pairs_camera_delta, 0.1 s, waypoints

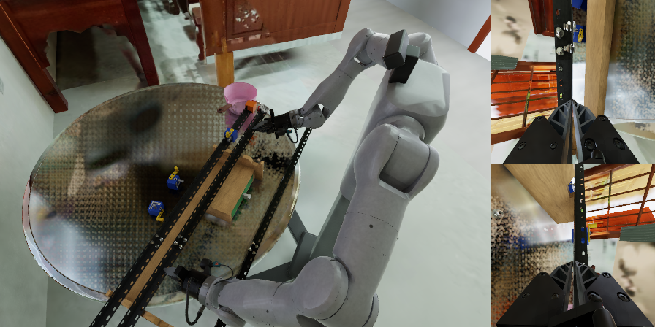R 40 -149 1188, -97 19 14, -24 -69 -69, 2. L -238 321 821, -87 -15 47, 25 68 68, 2. Camera 940, 0 -62 -78

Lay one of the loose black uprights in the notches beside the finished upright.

R: position x=+1 y=+6 z=+6 rotation rx=+0.5 ry=-1.2 rz=+0.3 grip=-2 | L: position x=-2 y=+5 z=+6 rotation rx=-0.1 ry=-0.4 rz=+0.3 grip=-2
